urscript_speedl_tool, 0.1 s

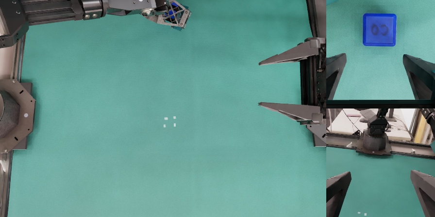R 181 494 156, -100 3 0, 0 -15 99, 62. L -3 713 430, 21 89 40, 90 -1 -44, 63. Camera 778, -2 98 22, 100 2 0

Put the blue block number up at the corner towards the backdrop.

speedl(in_tool([0.000, 0.000, 0.000, 0.00, 0.00, 0.00]), a=5) # right
rq_move(2) # right
speedl(in_tool([-0.002, -0.005, 0.010, 0.04, 0.02, 0.02]), a=5) # left
rq_move(0) # left
